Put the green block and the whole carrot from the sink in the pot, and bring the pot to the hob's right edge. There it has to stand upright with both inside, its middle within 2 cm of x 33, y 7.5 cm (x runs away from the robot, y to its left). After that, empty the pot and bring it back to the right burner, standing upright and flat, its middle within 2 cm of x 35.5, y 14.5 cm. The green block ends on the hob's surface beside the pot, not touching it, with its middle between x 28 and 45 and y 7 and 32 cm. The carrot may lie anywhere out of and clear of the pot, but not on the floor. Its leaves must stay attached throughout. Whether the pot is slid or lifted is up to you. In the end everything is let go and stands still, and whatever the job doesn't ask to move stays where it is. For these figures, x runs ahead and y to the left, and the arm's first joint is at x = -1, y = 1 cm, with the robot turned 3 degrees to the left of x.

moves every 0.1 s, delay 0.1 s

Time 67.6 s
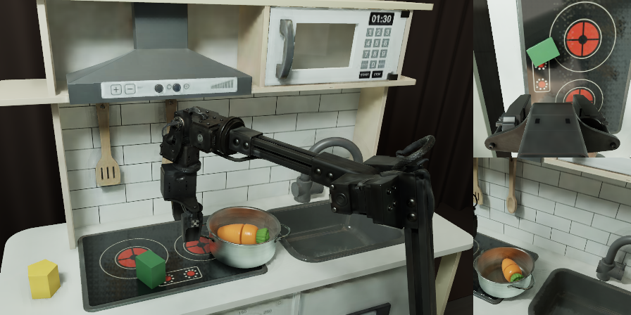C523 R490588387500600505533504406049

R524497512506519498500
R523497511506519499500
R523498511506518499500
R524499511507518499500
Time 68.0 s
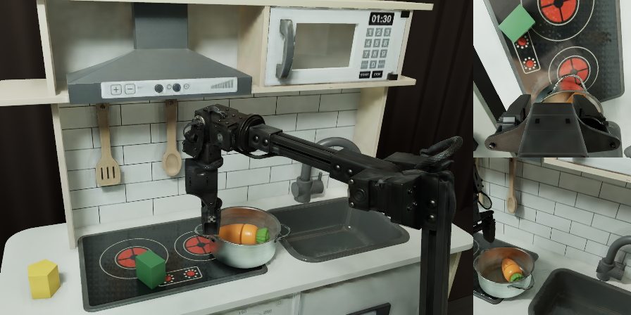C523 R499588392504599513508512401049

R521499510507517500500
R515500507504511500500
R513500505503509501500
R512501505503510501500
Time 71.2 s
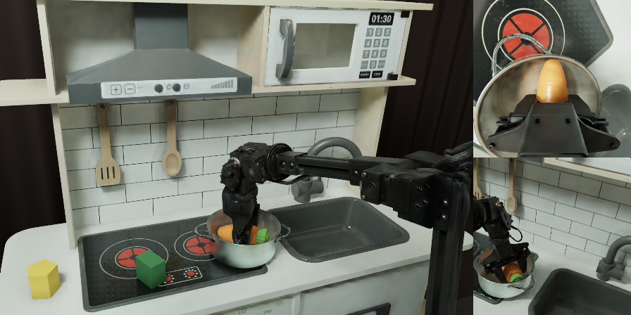C523 R512602402509596526474527407036

R493479495499500499504
R494470495
R495463498
R501463500499498502500
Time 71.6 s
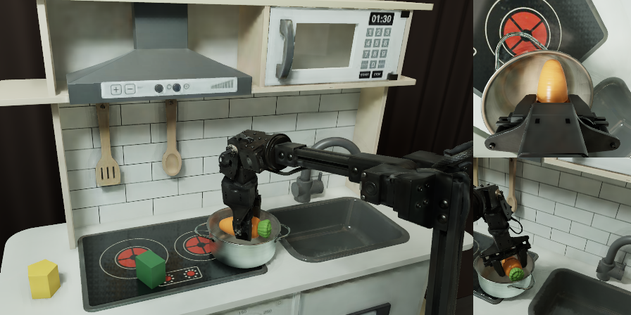C523 R512594402513597523472526408036

R506464502497498502500
R518478509496499502500
R529492515495500502500
R527500512495502501500
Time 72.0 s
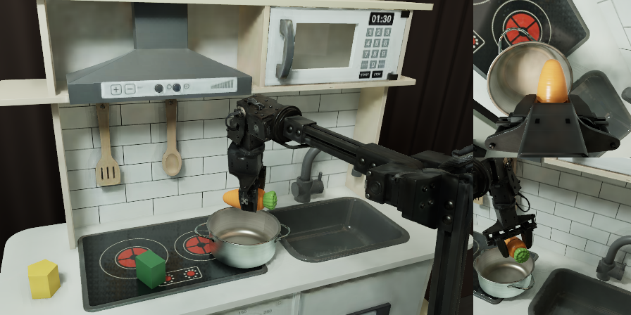C523 R517585404509598519475521405036

R526505512496502501500
R527511513495500501500
R530513514495500501500
R529517514495501502500
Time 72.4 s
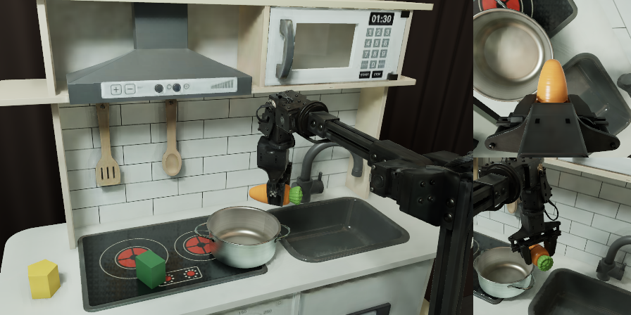C523 R528585409507598516474517405036

R528522515495501502500
R526523513494501502500
R524527511494501502500
R521531510495500501500
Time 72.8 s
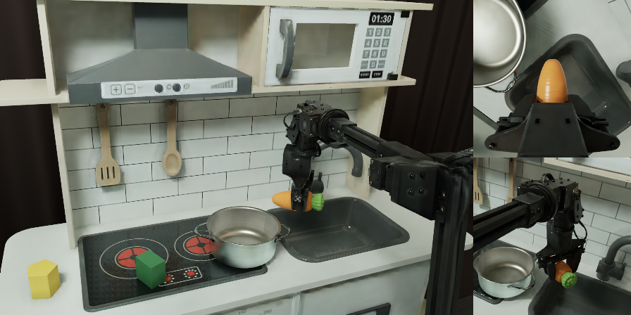C523 R537593415505599511473512404036

R519532509494500501500
R513532506494500502500
R509529504495500502500
R505526502496499501500
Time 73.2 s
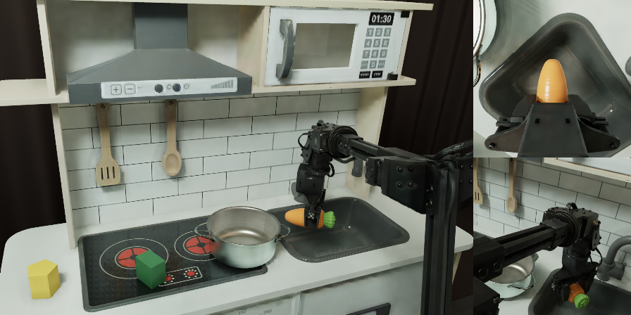C523 R543604417504600505472506404036

R504520502497499501500
R503517500497499501500
R502511500
R500510500
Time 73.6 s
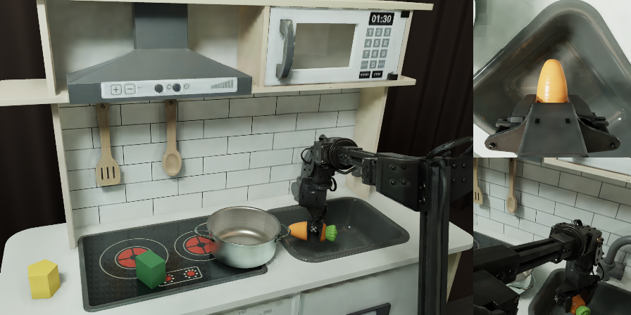C523 R545610418504600502472503404036

R499509500498499501500
R498510499497499501500
R499511499
R499511500
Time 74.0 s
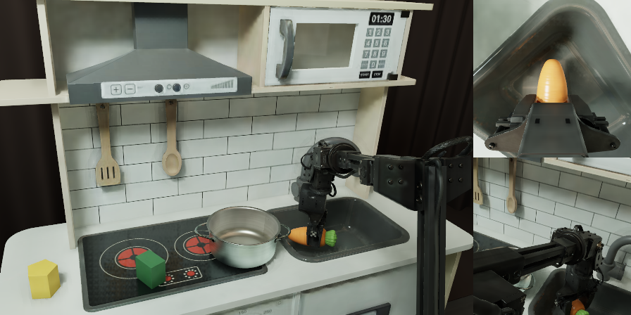C523 R545613418503600501472502404036

R500510500
R499507499
R498505499
R499503499
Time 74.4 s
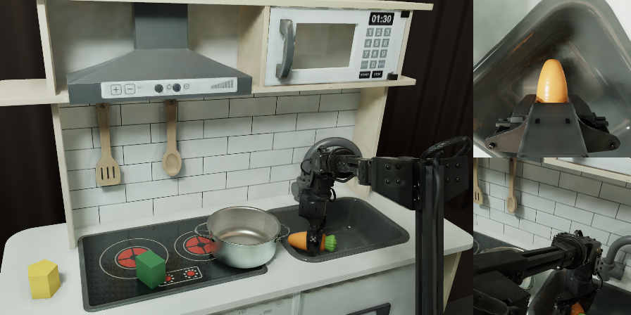C523 R545615418503600501472502404036

R499503500
R499503500
R498502499
R498501500
R498502500
R498502499
R499502500
R498502500
R499501500
R499501500
R498502500
R498505500
R498508500
R497510500
R497512499498499501500
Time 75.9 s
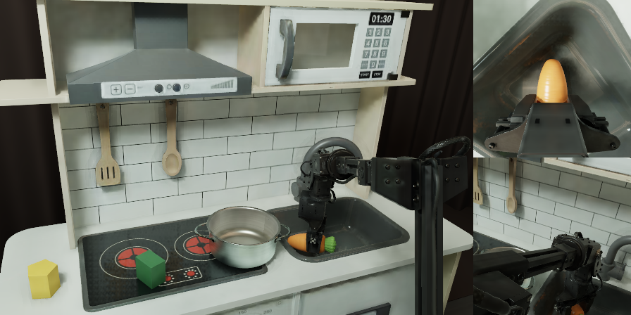C523 R545617419503600501472502404036

R498509499498499501514
R498505499499499501514
R498502499499499502510
R498503499
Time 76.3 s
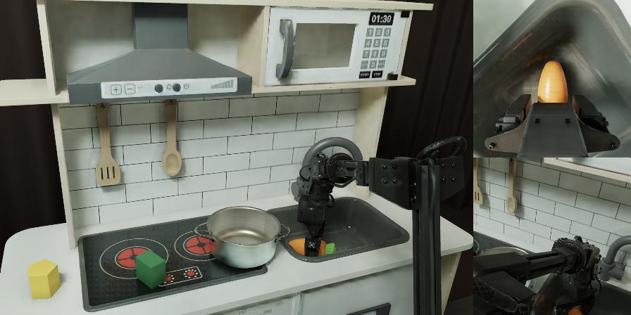C523 R544618418502600500472501404049

R499502499
R499502500
R495487500
R492473500
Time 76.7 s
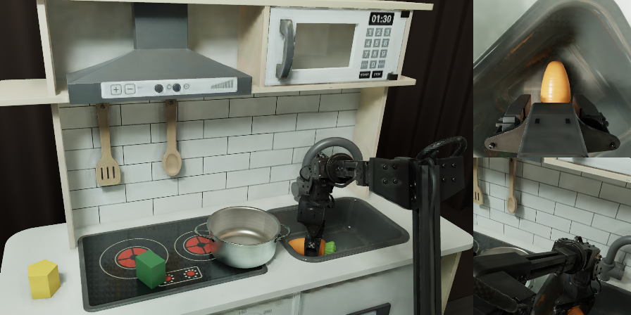C523 R545618418503600498473499404049

R492460499500503501500
R493452499501507501500
R487450497502510501494
R479452494502510501494
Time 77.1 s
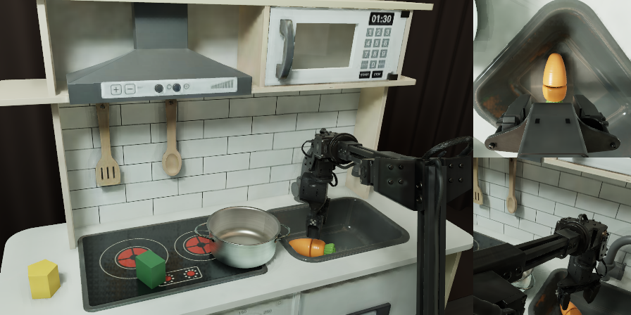C523 R544602417503600497462498408047

R470465490502508502488
R464477488502507502488
R466485488500505501488
R468492488500504501491
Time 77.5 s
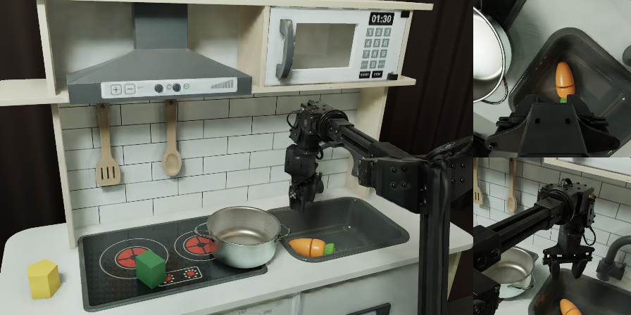C523 R533592414502600499450500414031

R471496489500504501495
R475499489499503501500
R479500491499502501500
R482500493
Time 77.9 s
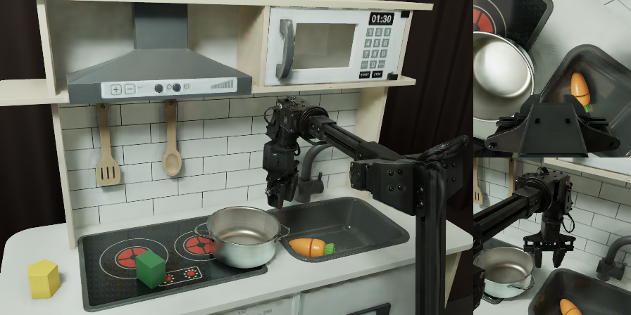C523 R525591411501600500444501417026

R487499495500500501500
R489502495500501501500
R490503495
R490503496500501501500
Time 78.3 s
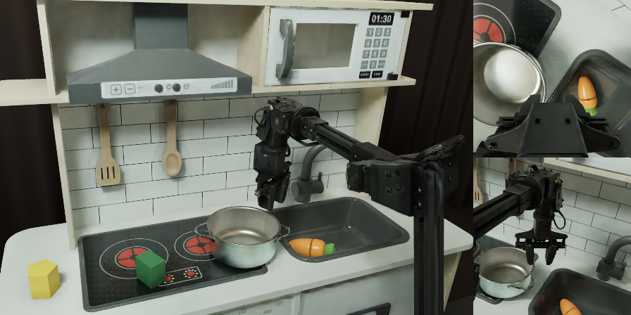C523 R521591410501600501442501419026

R490503497
R490504496500501501500
R491504496
R493502496
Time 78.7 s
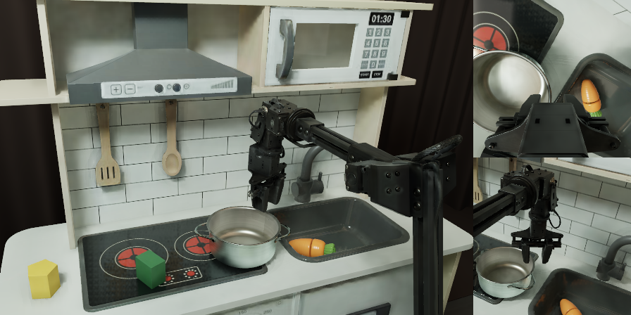C523 R519591410500600502440501420026

R495501497
R497501498
R496501498
R497500498
R497500498
R497501499
R497501499
R496500498
R496500498
R497500499
R496500498
R496501499
R496506498498499499500
R497512498496499499500
R497516498496499499500
R497517498
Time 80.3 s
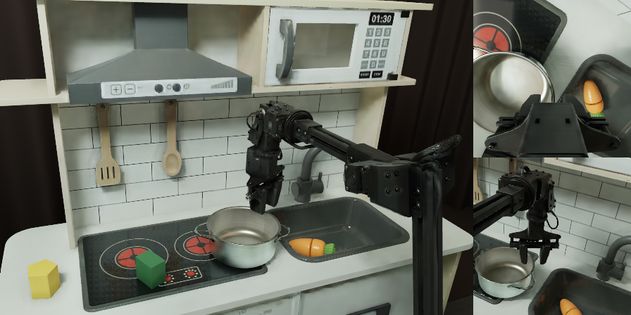C523 R519593409501600500440501420026

R497516498
R497514498
R496509498499499500474
R496505498498499500474
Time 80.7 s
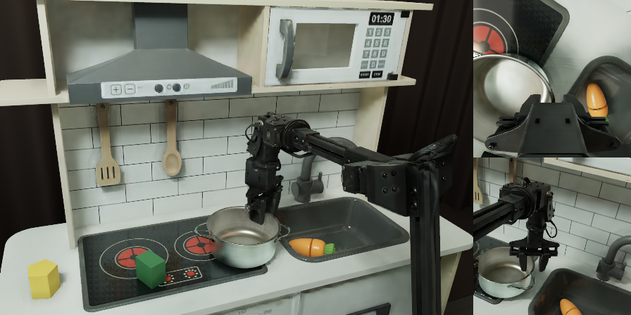C523 R519598409501600500440500420013

R497503499499500500487
R497504499499499500493
R497504498499499500493
R497504499499499500493
R493502499
R488502498
R481502497
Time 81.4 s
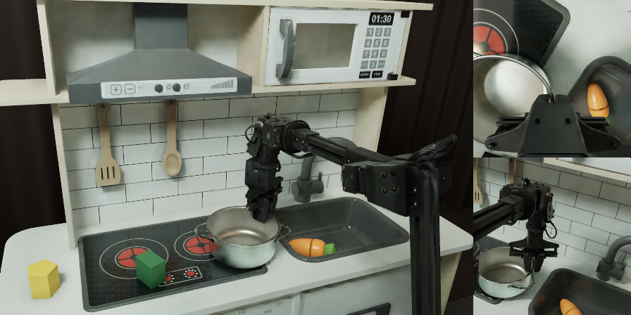C523 R518597409501600500440500420007

R476504495
R472506495497499499493
R472506495497499499493
R475507495498498499493
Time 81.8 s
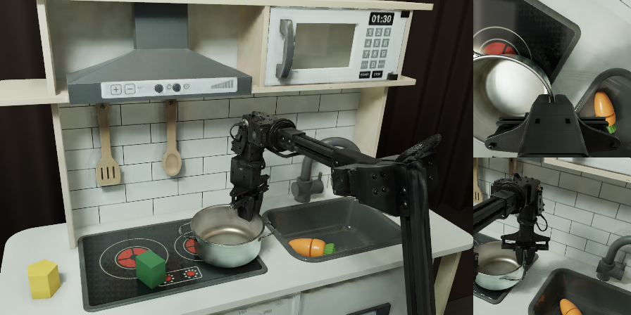C523 R510597409500600500439500421007

R478507494498498499493
R482506495497499499493
R484506495497498499493
R487506496498499499493
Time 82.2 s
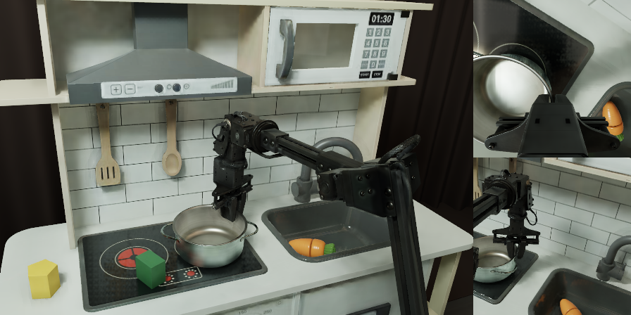C523 R504597409500600500440500420007

R488505496
R488505495497499498493
R488505495497499499493
R489505496
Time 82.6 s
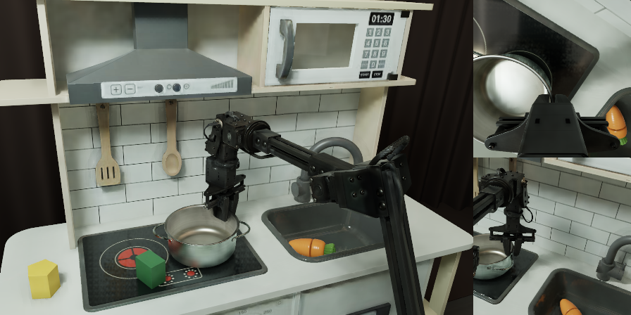C523 R501597408500600499440500420007

R493504496
R495505496
R496505496
R496504496
